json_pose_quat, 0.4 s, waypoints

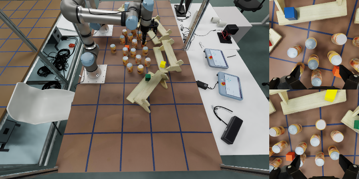R 500 -235 308, -5 9 -99, -5 -99 -9, 88. L 451 161 268, 0 3 -100, 23 -97 -3, 88. Camera 428 -1130 1005, -1 49 -87, 100 0 -1
{"right": {"position": [0.500, -0.235, 0.308], "rotation": [0.045, -0.998, 0.025, 0.028], "gripper": 0.088}, "left": {"position": [0.451, 0.161, 0.268], "rotation": [0.017, -0.993, -0.115, 0.000], "gripper": 0.088}}

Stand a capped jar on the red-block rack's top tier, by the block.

{"left": {"position": [0.337, 0.033, 0.179], "rotation": [0.005, -0.950, -0.312, -0.004]}}
